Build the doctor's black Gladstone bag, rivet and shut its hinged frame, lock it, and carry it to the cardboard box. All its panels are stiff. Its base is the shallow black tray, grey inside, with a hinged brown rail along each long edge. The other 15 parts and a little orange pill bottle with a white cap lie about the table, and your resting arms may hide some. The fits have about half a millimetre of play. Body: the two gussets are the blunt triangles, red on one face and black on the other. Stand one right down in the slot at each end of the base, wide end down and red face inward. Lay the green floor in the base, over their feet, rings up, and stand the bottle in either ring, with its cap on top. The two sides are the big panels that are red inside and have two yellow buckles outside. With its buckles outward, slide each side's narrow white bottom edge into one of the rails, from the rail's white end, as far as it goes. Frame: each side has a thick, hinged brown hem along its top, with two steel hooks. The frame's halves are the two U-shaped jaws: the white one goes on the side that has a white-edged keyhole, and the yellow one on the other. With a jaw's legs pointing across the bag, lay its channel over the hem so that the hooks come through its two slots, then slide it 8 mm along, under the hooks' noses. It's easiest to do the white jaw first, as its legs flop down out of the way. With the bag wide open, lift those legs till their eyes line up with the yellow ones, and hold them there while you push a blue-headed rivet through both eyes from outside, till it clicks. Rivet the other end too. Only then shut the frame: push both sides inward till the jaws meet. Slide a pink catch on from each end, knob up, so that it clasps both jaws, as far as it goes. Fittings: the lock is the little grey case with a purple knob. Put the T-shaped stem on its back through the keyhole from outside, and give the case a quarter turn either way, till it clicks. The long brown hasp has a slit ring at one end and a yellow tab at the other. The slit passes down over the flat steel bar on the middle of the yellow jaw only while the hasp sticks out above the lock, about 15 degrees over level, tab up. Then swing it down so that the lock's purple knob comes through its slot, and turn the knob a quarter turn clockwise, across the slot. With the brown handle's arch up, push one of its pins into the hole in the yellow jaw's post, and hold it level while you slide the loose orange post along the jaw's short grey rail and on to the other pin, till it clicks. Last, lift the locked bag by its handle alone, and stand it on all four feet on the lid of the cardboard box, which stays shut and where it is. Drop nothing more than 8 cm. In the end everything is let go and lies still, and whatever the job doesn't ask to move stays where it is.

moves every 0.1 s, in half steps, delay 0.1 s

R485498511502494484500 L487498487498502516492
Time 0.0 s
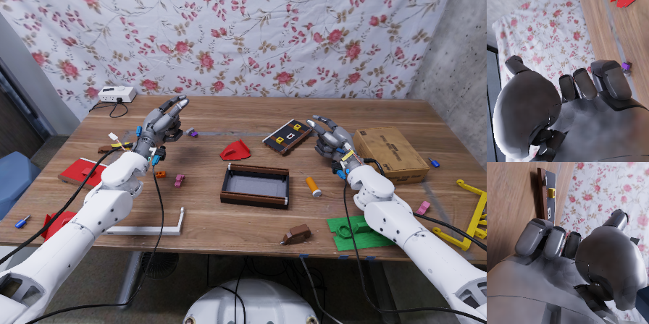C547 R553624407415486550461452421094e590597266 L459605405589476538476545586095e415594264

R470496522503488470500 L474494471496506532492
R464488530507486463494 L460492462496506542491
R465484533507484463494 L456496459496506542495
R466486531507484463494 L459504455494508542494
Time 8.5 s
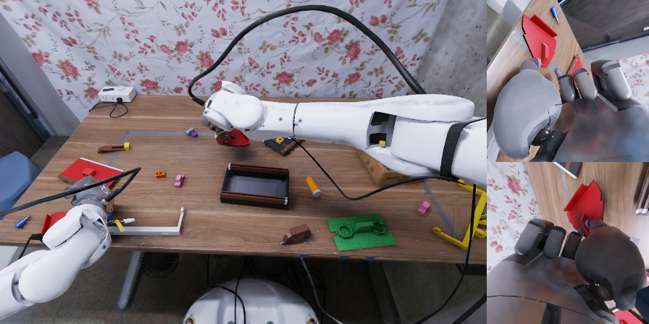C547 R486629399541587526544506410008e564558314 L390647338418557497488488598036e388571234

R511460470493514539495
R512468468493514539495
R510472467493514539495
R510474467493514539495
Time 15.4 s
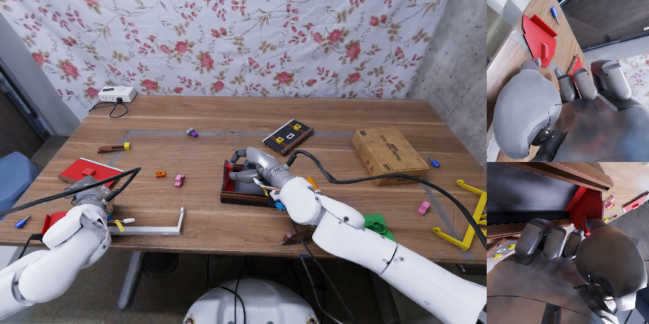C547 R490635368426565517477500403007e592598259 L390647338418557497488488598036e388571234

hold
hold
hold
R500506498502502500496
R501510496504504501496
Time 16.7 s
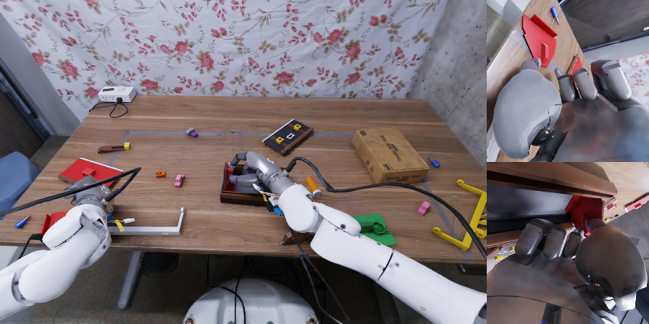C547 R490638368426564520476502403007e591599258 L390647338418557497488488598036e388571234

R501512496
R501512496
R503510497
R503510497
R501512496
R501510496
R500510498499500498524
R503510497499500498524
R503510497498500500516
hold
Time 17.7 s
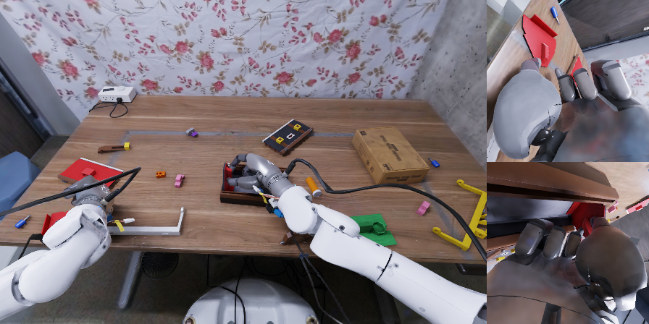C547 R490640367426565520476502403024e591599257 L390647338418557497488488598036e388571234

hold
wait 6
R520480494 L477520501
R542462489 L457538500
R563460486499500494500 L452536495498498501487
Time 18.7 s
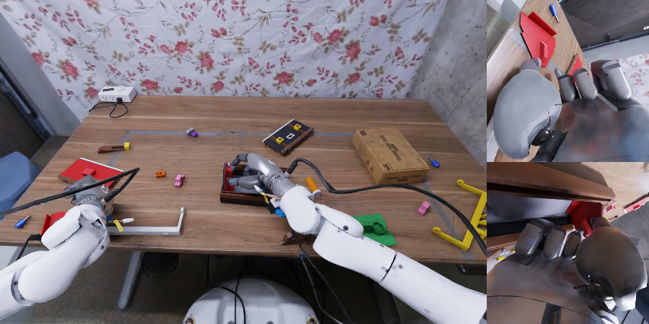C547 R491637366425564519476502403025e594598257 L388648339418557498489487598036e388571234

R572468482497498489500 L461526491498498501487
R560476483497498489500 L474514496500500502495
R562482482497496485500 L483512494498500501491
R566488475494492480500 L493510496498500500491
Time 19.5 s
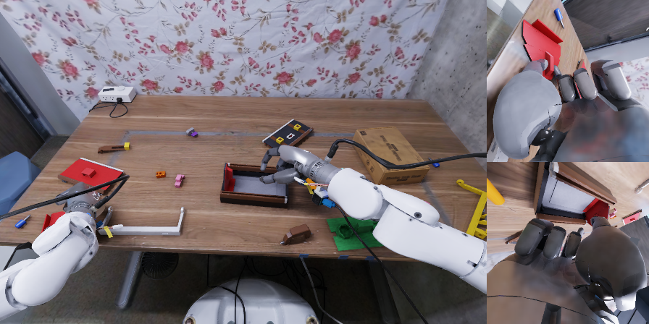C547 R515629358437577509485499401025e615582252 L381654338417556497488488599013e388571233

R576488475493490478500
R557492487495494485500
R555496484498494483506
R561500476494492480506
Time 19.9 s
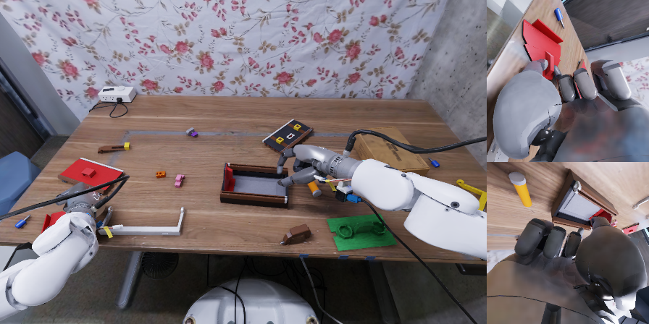C547 R525627353446584503490497401027e623572252 L381654338417556497488488599013e388571233

R576498473493492476500
R553498484496494483500
R552502482496494483500e516462483
R561508476494492482500e517456479
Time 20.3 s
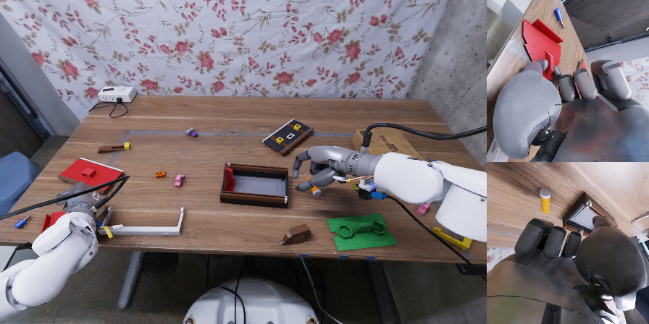C547 R536626350456590498494494400030e628561251 L381654339417556497488488599013e388571233

R576510473495492478500
R556512481495496485500
R554516480494494482500e508470483
R562518474493492480500e505472479
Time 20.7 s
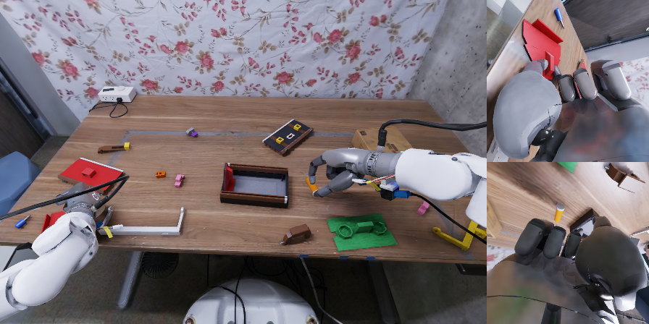C547 R547627345468594492500491400030e632551248 L381654339417556497488488599013e388571233

R576520473493492478500
R553520478494494484500
R552526473494494484505e499510471
R560526471492492482505e497530460
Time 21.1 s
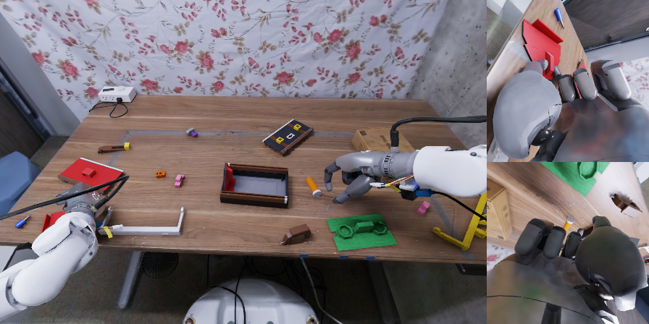C547 R558630340481597487506488401032e632547244 L381654339417556497488488599013e388571233

R568522475494496482500
R549516485495498486500
R541514485497498489500
R541514485497496489500e492540471
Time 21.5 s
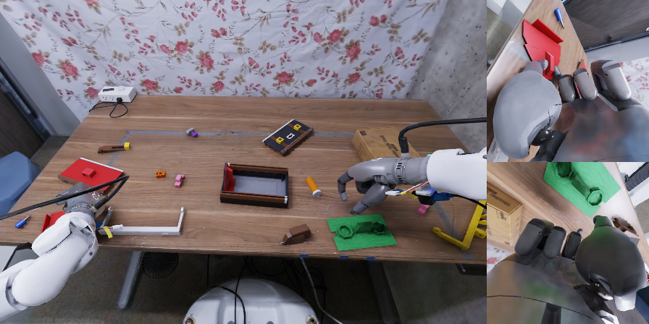C547 R567633337490598483507484402033e632550239 L381654339417556497488488599013e388571233

R538512487496498491500e489548469
R526506496497500495500
R522502501501498494500
R522502501501498494500e493524488
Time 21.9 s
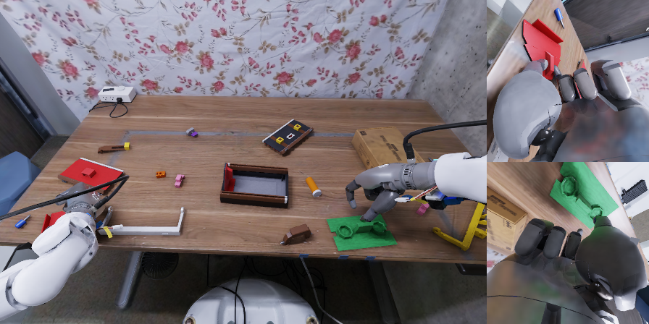C547 R573635334497598481510481402033e631556235 L381654339417556497488488599013e388571233

R521504497499500496500e491530486
R516502500499502496500
R516502502
R518502500499500496500
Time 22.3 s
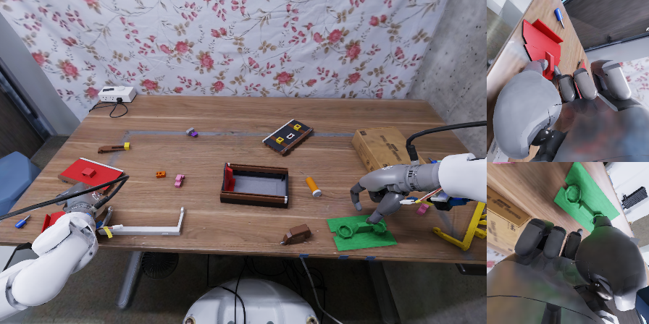C547 R576636333500598479510480403033e630558233 L381654339417556497488488599013e388571233

R515502499e493518494
R510502502e493520494 L500500500500500500487
R502498507 L500500500500500500487
R502496507 L501498502500500500494
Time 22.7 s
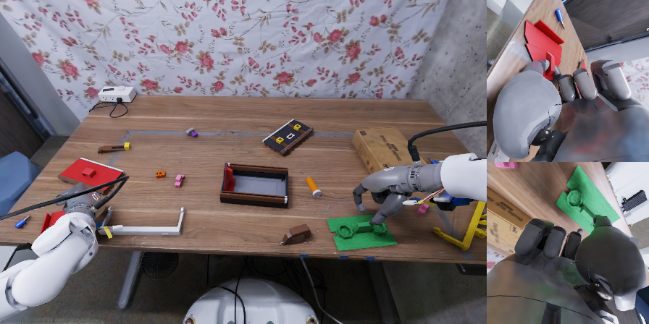C547 R577637332501598479510479403034e629560232 L381654338417556497488488599008e388571233

R503498503 L501498502500500500494
R503498503 L501498502500500500494
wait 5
L500470500
L502442500
L520420501503504495494
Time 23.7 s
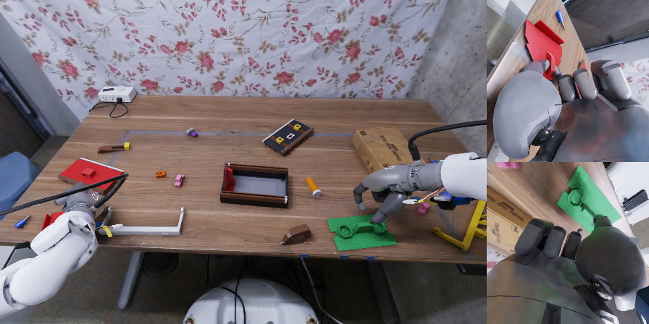C547 R578637332502598479509479403034e629561232 L381652338418557496487489599008e387569233

L542416496505504489494
L560440490502506484494e489466477
L567462487502506482494e500490467
L568474481503504478494
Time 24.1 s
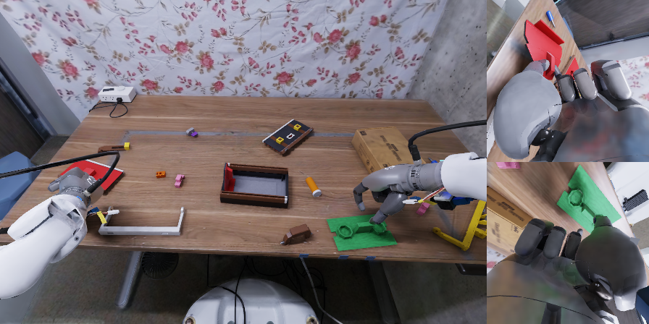C547 R578637332502598479509479403034e629561232 L390638337423564499489488599008e383560232

L544484488501502486494
L544480490501504486494
L556476489502504482494e507508471
L569470488503506480495e510510467
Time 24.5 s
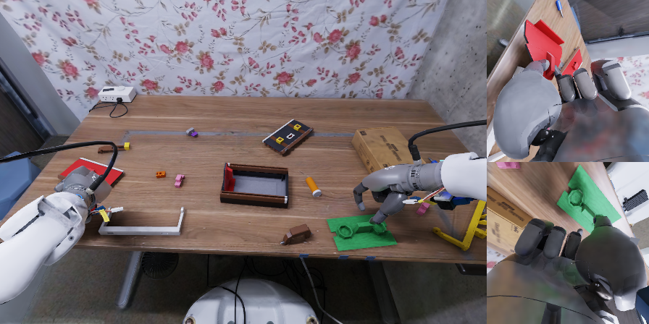C547 R578637332502598479509479403034e629561232 L402634334433574501490489599008e383560227

L545480492503502486495
L545478494503502486495
L556476491502502482495
L568470490503504478495
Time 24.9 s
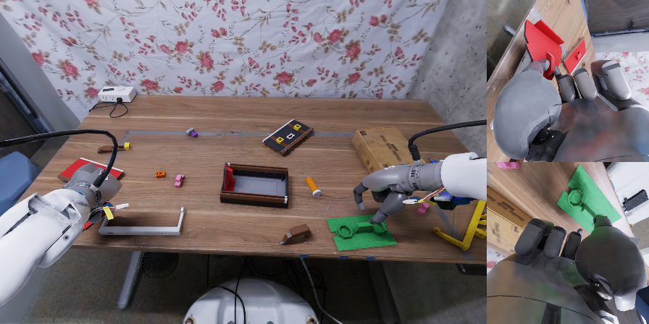C547 R578637332502598479509479403034e629561232 L412631332440580503491489599008e384561223

L543480494503502486495
L545480494503502486495
L557478493503504480495
L571474494503504478495
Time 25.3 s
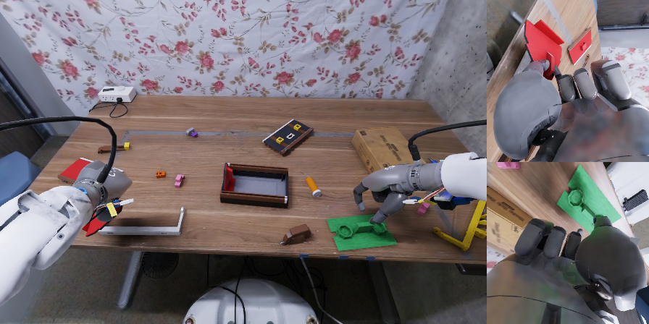C547 R578637332502598479509479403034e629561232 L424627330453588505492490599008e385562221

L544480498503502486495
L547482501503502486495
L559478504505504481495
L575474506504504476495
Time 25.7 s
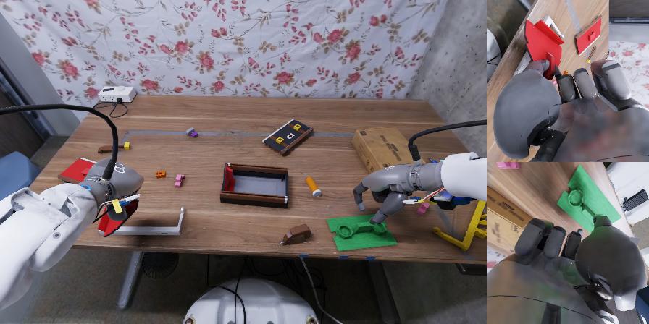C547 R578637332502598479509479403034e629561232 L433624329461592506492490599008e386564221

L546480505503502486495
L547482509503502486495
L559484510505504481495
L575480514506504477495
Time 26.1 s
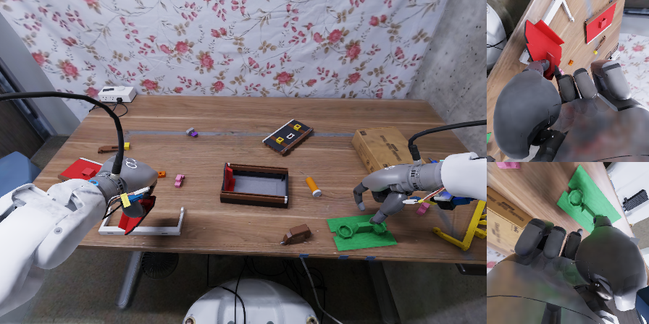C547 R578637332502598479509479403034e629561232 L445621329473596508493490599008e388568222

L549482512503502486495
L550484516503502486495
L559484520505504481495e523540516
L573484522504504476495
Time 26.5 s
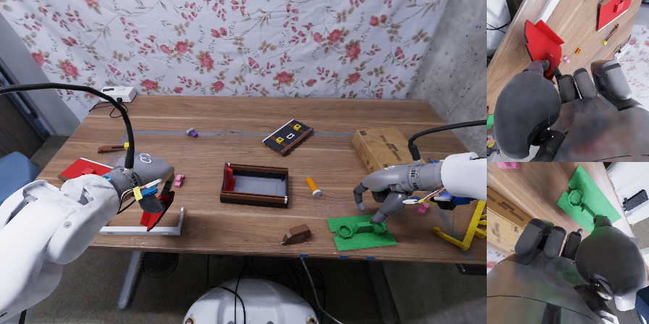C547 R578637332502598479509479403034e629561232 L458619331487599510495490599008e391574225

L545488517504502484495
L546490521503502486495
L557492526504502482495
L571490529503502478495
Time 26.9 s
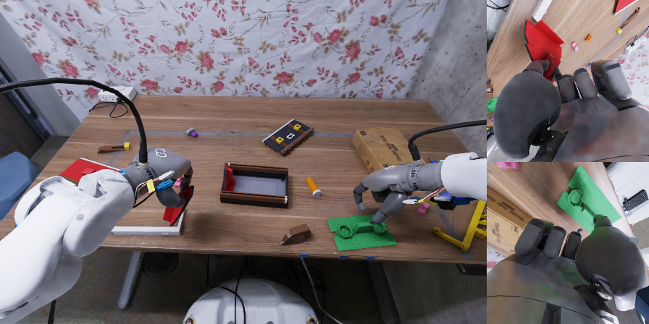C547 R578637332502598479509479403034e629561232 L467618333497599511495489599008e395580227

L546492521504502484495
L545492525504502484495
L554496532502502482495
L568496535503502480495
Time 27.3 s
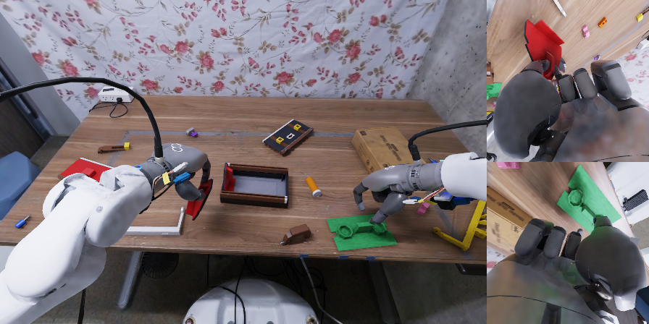C547 R578637332502598479509479403034e629561232 L478618337509599512496489599008e400586231

L543494527503500486495
L545494527503502486495
L554498533504502482495
L567500539503504480495
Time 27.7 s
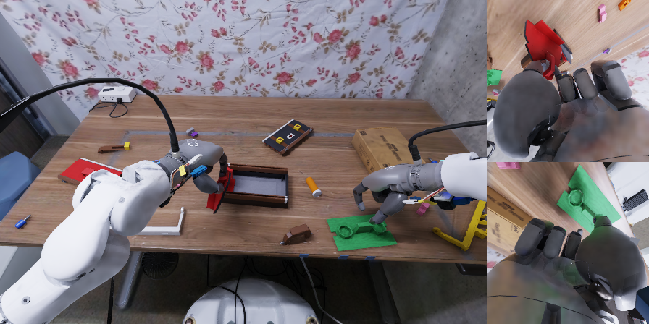C547 R578637332502598479509479403034e629561232 L491617343522597513497488599008e407593236

L542498529501502486495
L542496531503500486495
L551498535504500482495
L565502536503504480495
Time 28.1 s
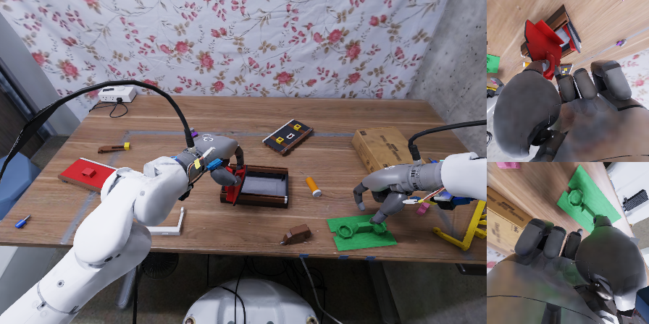C547 R578637332502598479509479403034e629561232 L501618348533594513497487599008e414597240

L541500528501502488495
L540498530501500488495
L553498535502502482495
L567500539503504478495
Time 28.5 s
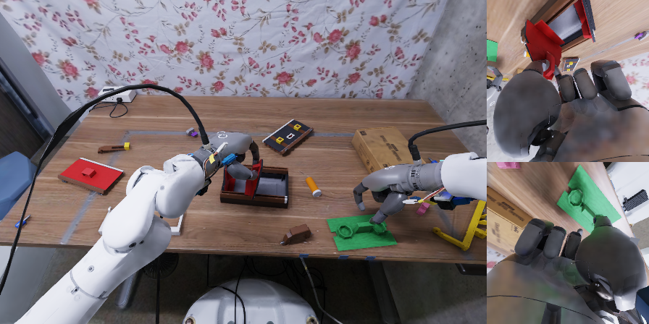C547 R578637332502598479509479403034e629561232 L512618353543589512498487599008e420600244

L541500528503500488495
L537502527502500490495
L542502529501502486495
L542506529501502486495
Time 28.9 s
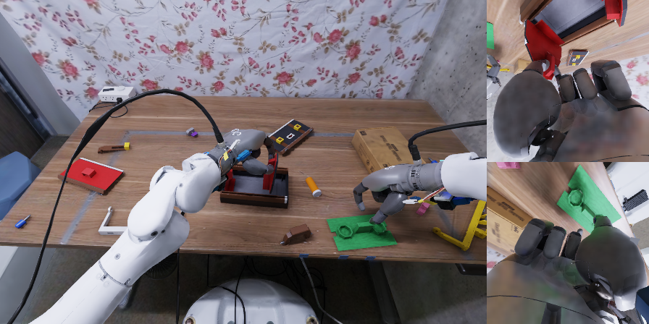C547 R578637332502598479509479403034e629561232 L520619358551585513498486599008e425602247

L533504526502500490495
L524502520502500492495
L513508513
L504516509
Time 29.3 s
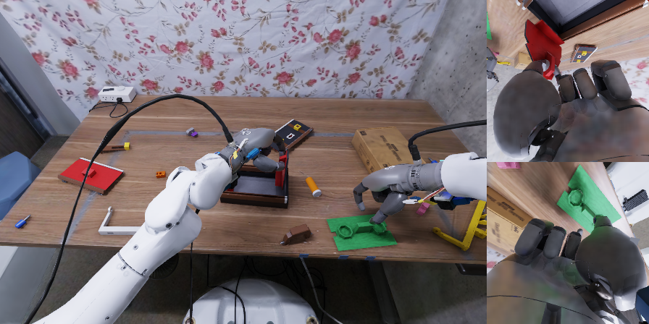C547 R578637332502598479509479403034e629561232 L527620361557581513499485599008e430603250

L501518506
L501516504
L501514506
L501514506500498498495
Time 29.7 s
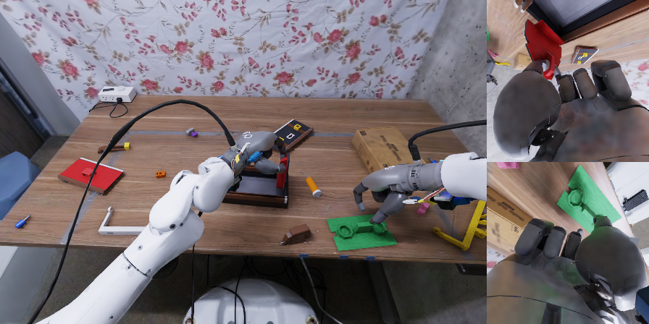C547 R578637332502598479509479403034e629561232 L527624362557581513499486599008e431603250

L501514506
L499510504
L498506501
L496500501
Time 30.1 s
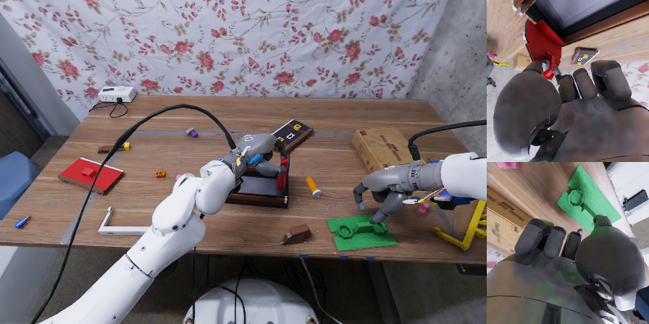C547 R578637332502598479509479403034e629561232 L528625362558581513498486599008e431603250

L496500501
L498502501
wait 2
L496504501496498499495
L494508499492496500495
L496506499494498501495
hold
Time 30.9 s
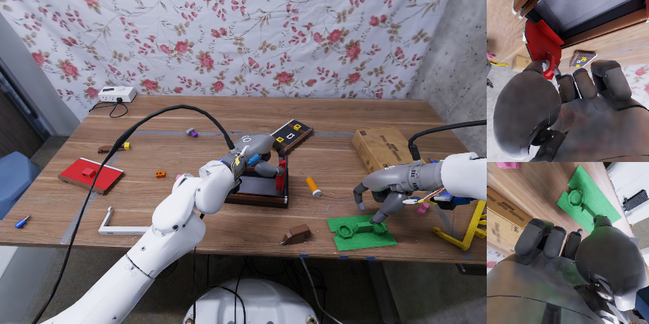C547 R578637332502598479509479403034e629561232 L527627363557581512496488599008e431603250

L502496500
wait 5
L502504500
L502512500
L500514500
L500516500
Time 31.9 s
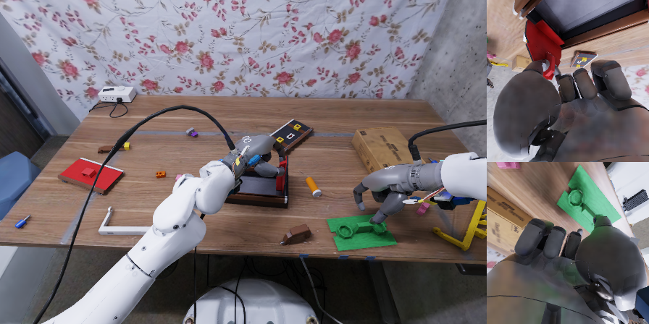C547 R578637332502598479509479403034e629561232 L527627363558581511497489599008e432603250

L500518498
L500518498
L500520498
L500522498498498500495
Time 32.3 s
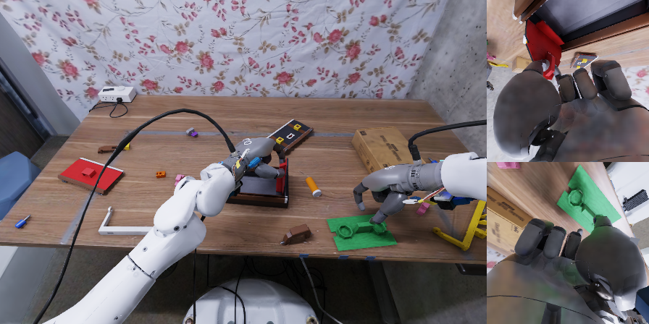C547 R578637332502598479509479403034e629561232 L527629363558581511497488599008e432604250

L502518499
L503518497
L505518497
L503516497
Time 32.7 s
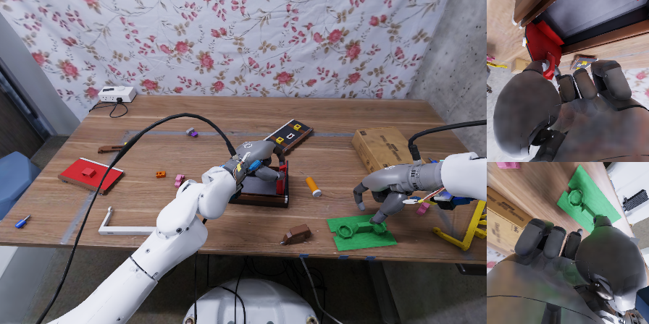C547 R578637332502598479509479403034e629561232 L528632363558581511496489599008e432604250

L503518497
L501518496
L501520496
L499520498
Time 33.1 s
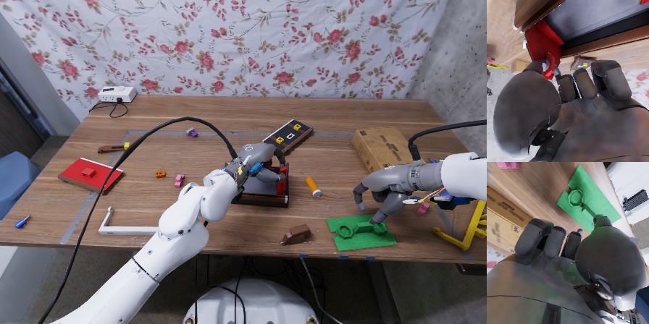C547 R578637332502598479509479403034e629561232 L528634363558580511496489599008e433604250

L499524498
L499524496
L499524496
L499522496
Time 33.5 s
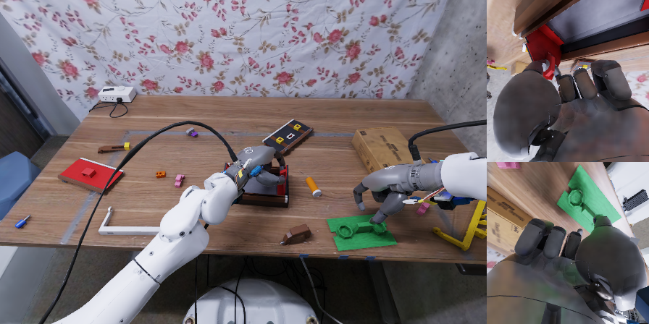C547 R578637332502598479509479403034e629561232 L528636363558580512496489599008e433604250

L499522496
L499516496
L499510496
L499510496
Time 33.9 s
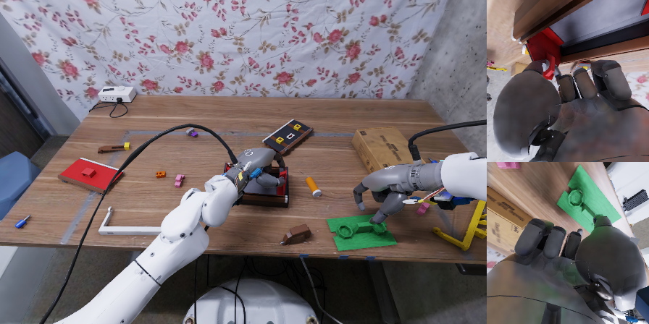C547 R578637332502598479509479403034e629561232 L528638363558580512496488599008e433604250

L499510496
L499510496
L499508498
L499508498
L499508498
L499508498498500500524
L499508498498500500524
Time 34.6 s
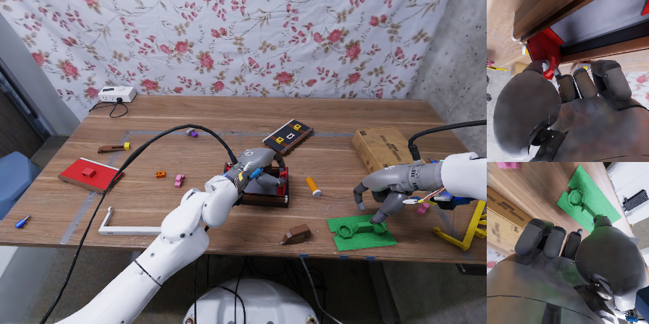C547 R578637332502598479509479403034e629561232 L528638363558580512496488599009e433604250

L499508498498500501516
L503500497
L505496497
L504496499
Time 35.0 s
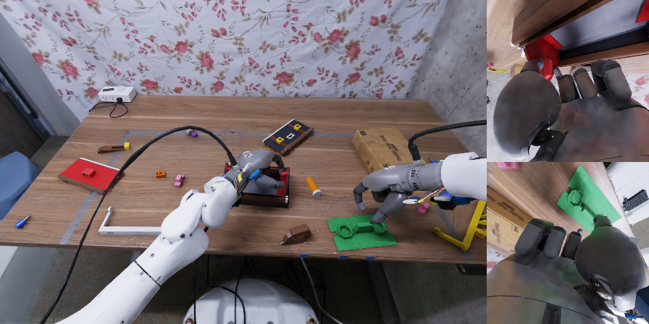C547 R578637332502598479509479403034e629561232 L528640363558581511495490599026e433604249

L504496499
L502496499
L502496499
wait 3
R500522498 L482474498
R501544494500498498500 L465452494
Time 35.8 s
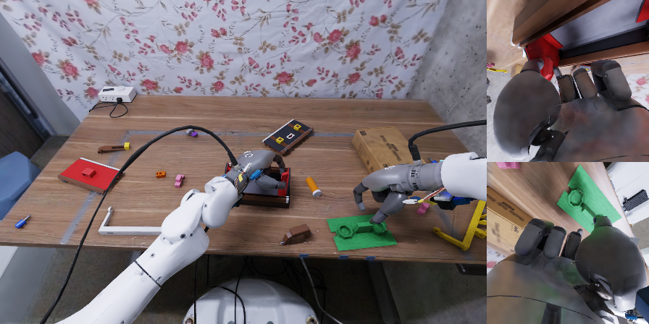C547 R578637333502598479509479403034e629561232 L528639362558581510496490599026e433604249

R502546490 L451438499
R500534492 L444442503502494500500
R501522496e493516494 L452450505502494500500
R501520496e491518494 L456450504500492500505
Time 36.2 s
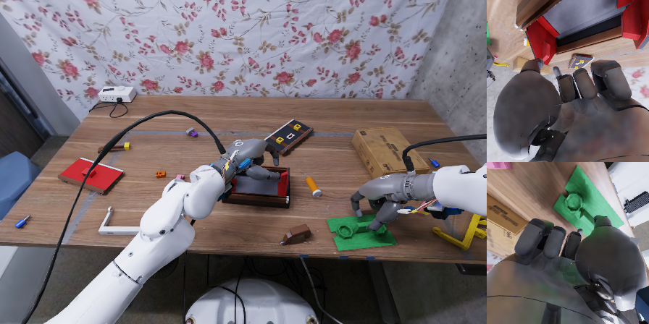C547 R578644332503598479510479403034e628562232 L521626361559580511496489599026e428603247

R499518496 L453444505498490500505
R499516496 L453436507498490500500
R500512498 L463456508500492500500
R500506500 L461458507500492500500
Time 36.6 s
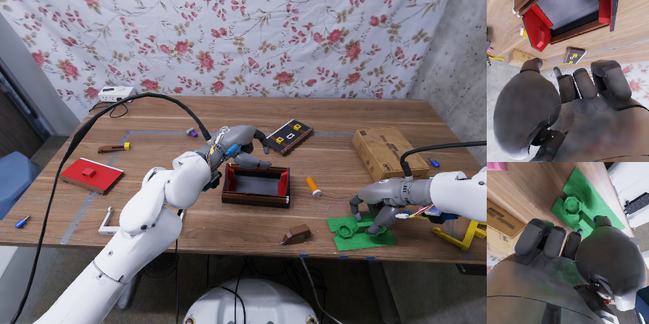C547 R578647331503598479510479403034e627564231 L514614361559580514491490599030e425602245

L453454505498490500500
L446440510500488498500
L461458509500492500500
L453468507500490500506e480492497
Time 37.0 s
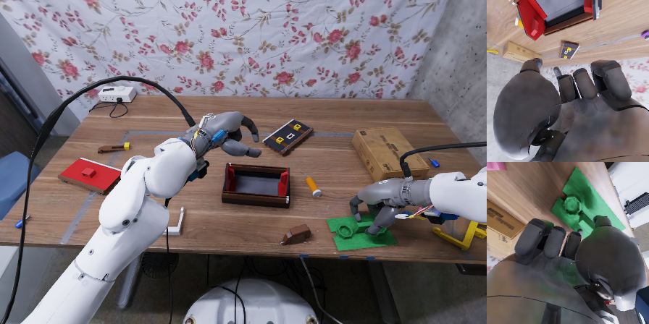C547 R578647331503598479510479403034e627564231 L507606361559579516486491599030e424601244

L438468508498486500506
L423462510500484500500
L447476508500490500500
L443486507498488500500
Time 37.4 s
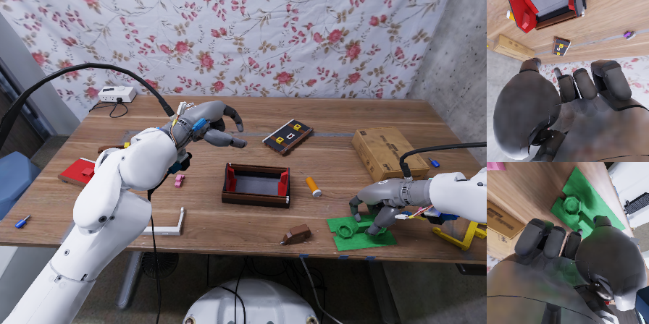C547 R578648331503598479510479403034e627564231 L497598362558579520478491597035e420600242

L431490506497484497500
L416486509499482498500
L439492506498488500500
L437496507498486500500
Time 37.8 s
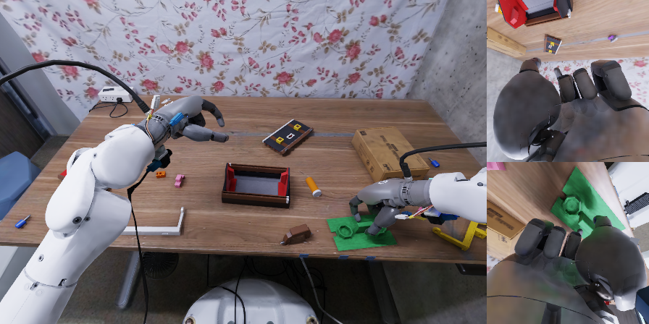C547 R578648331503598479510479403034e627564231 L486596363558578524471493595035e419599239

L428496507498484500500
L414496508498482500500
L437498505499486498500
L437502505499486498505
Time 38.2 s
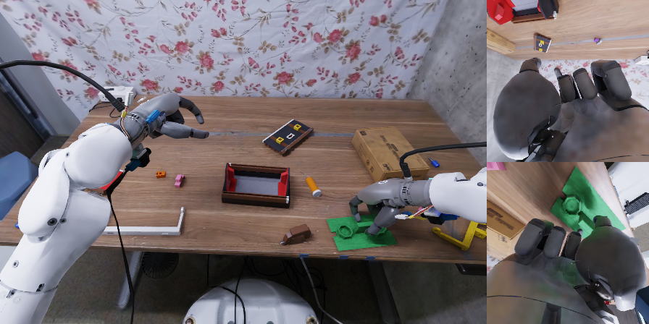C547 R578648331503598479510479403034e627564231 L475594364556578528463494593035e417598235

L429502506497484497505
L414502508499480498500
L437502507498486500500
L437506505498486500500e491492486
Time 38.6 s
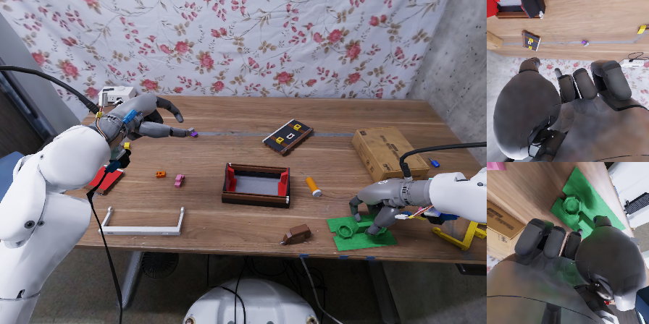C547 R578648331503598479510479403034e627564231 L461594365554577533453495588038e416598231

L426506507497484497500
L412508508497480497500
L433508505498486500500
L435510505498486500500
